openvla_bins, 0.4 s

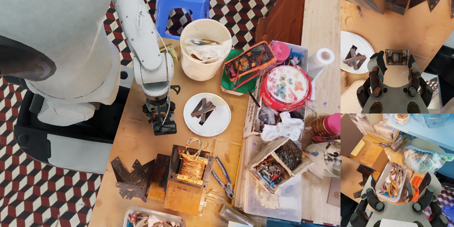R -36 371 548, 80 -2 59, 22 94 -26, 121. L -37 21 791, 4 58 81, -99 11 -3, 61. Camera 848, 0 -26 -97

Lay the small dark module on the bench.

128 128 128 128 128 128 255 99 165 137 131 144 191 42
